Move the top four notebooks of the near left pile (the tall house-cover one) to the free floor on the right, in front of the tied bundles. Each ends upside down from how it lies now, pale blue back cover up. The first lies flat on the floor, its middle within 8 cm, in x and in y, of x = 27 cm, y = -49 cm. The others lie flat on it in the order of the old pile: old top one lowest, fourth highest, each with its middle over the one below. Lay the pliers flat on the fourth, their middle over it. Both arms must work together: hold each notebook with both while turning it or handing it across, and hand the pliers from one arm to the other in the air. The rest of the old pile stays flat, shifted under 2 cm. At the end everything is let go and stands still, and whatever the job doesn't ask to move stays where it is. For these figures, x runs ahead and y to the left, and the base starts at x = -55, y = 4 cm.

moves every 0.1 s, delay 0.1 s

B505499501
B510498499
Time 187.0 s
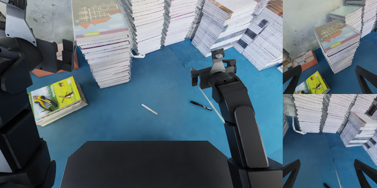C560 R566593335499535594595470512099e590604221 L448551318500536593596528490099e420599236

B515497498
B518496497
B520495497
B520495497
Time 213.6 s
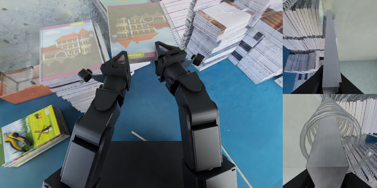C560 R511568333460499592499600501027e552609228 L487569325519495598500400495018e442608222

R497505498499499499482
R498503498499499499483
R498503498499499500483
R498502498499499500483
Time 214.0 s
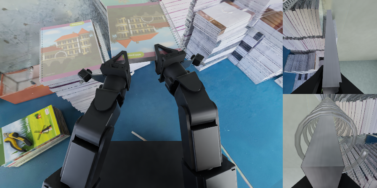C560 R511569333460499592500600501018e552609228 L487569325518495598500400495018e442608222

R498503498
R498502498
R498502498
R498501498
R509501498501500500490 L510500499
R520501498 L521502498
R529502498502500501490e531499493 L531504499
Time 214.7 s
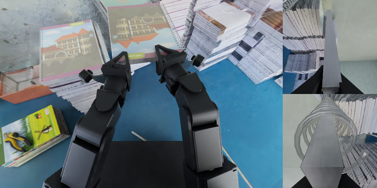C560 R513569333459498591499600502017e554609228 L488569325518495598501400495018e443608222

R532500498e534498494 L534505500e515501509
R532499498503501499490 L534505500e513500511
R532496499504503501490 L533501501
R522492501503503501490 L524498502501501499528
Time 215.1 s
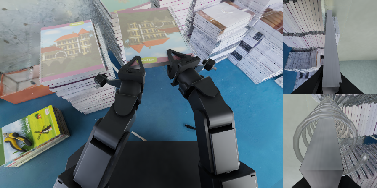C560 R523572331458497591498600502018e565608224 L498572324518496598501400495018e446608224

R511492502e506498501 L513497503500501499528
R504489502503501501490e503498504 L506497502500500500523
R503484501505501500490 L505500502
R502483501505501501490 L504501501
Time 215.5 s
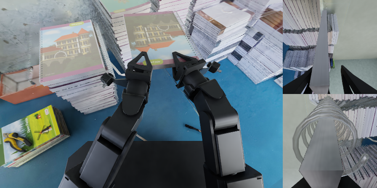C560 R526575331459499591498600500018e567608222 L502571324518494598500400494045e449609225

R502483501505501501490 L504501502
R502484500504501501490 L504501501
R502486500503501500490 L503503501
R502487500503500500490 L503503501
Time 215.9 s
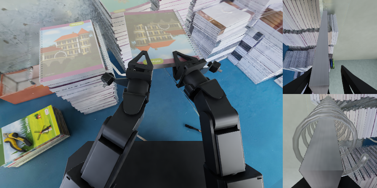C560 R527574331459498591498600502018e568608222 L502570324518494598500400494045e450609225

R512487502503500501490 L494505492499501500530
R523487505 L486506482499500500530
R533487508503502499490 L477512475497499502518
R537486509503502499490 L475520473495500503500e466493467
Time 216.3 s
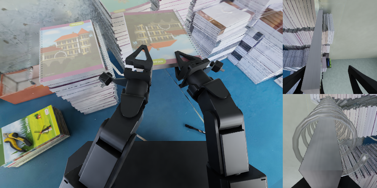C560 R530574331457498590498600501018e570608222 L501567321519490598497400490073e448609223

R532487507502498498490 L475518478495499503500e468493472
R528491505501496496490 L475518482495498503500
R529495504500493494490 L477521490492497502481
R531498504499492494490 L475524498490495503481
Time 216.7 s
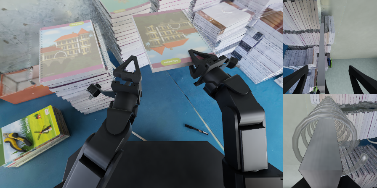C560 R540573332451501587501600500018e580605223 L494569313519492598498400493070e440607215

R533499505499492493490 L475522506490494503490
R533500505499493493490 L476523508489493502500
R533500505498493493490 L477522511489493502500
R532500505498492494490 L478520512490493501500
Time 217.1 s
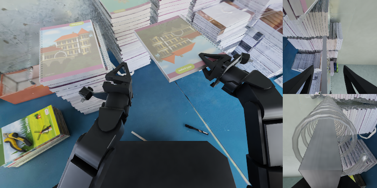C560 R550577330438510578511599496018e595600224 L486576315512504599501400504054e440607213

R523496507500497497490 L484512509494495501500
R523496508500499497490 L486515507493496502500
R521496506500496497490 L486518507492496502500
R522496505500495496490 L484516508493495501500
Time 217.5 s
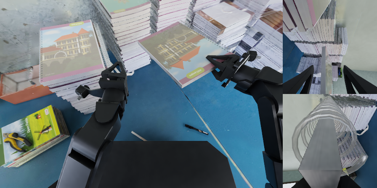C560 R556579330431516571517598494018e604595224 L482578319506511599501401511054e442607215

R519495508 L489515505494496501500
R516494508500500499490 L493513502495498501500
R514493506501499500490 L495513501496499501500
R516493506501499499490 L494513500496499501500
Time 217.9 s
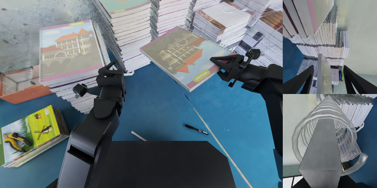C560 R560580329428521566522597494018e610591225 L480579320503513599501401513054e443608217

R517494507500500499490 L494514500496499501500
R517494507501500499490 L495514500496499501500
R516493507501499499490 L496512499496499502500
R515493507 L498508499
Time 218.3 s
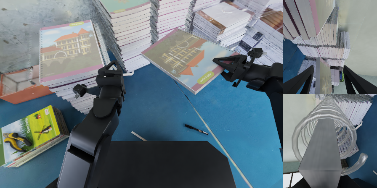C560 R562581329425523562525597494018e613589225 L479580321503515599501401515054e443608217

R513492508 L498504499
R509491508502503500490 L499503499e494498499
R508490507502502501490 L499502498e494498499
R508490507502502501490
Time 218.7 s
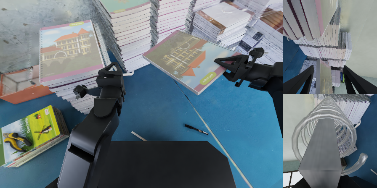C560 R564581329425524561526596493018e614588226 L478581321502517599501401517054e443608217

R507492505
R505496503
R502498502
R501498501
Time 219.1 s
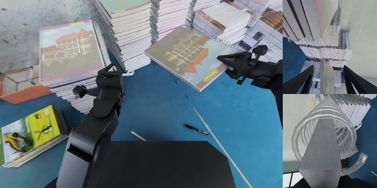C560 R566580330425523562525597494018e614587227 L478582321502517599501401517054e442608217

R501498501
hold
L501498500
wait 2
R510504499502496493490 L501499510
R521509497503491486490 L502500520498500499500
R530517498502490483490 L502500529497500499500
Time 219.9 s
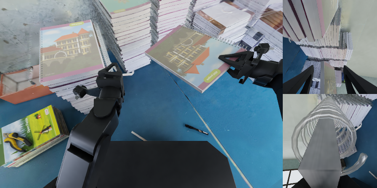C560 R568579330423525559530595499018e617585227 L478583322502518598502402518054e442608218

R531520499501491484490 L500494532499499499500
R528521499501491484490 L501495531498499499500
R528519499501491484490 L501497530498499498500
R530518499501492484490 L500496529498499498500
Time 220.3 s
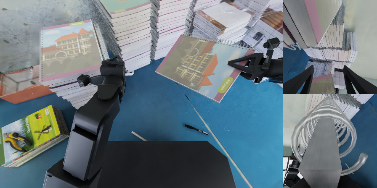C560 R579585328422540549551585511018e626576228 L479583332502522597503403522054e444608229

R531518500501492484490 L499498526497499499500
R531519499501492484490 L494495518
R531519499501492484490 L490493510
R532518498501492485490 L485494502
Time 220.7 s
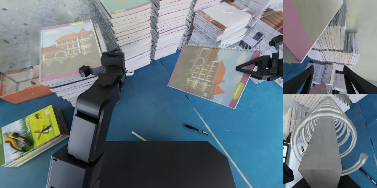C560 R589590327427555540567570525018e631568230 L478584338502526597503403526054e445607236

R532518499501492485490 L481491499
R533518499501493484490e514473509 L477491497
R533518499501493484490e514471509 L477491495
R536518497500492483490 L479495493
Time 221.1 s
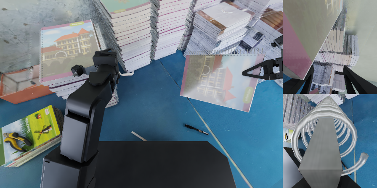C560 R600596326435569533575552541018e635562233 L473583338503526597502403526054e441607235

R535518498500493485490 L474496493
R533518498501493485490 L471496494501497500500
R534517497501493484490e507482507 L468496495501496501500
R535515498502494485490e506482507 L466496496500495501500
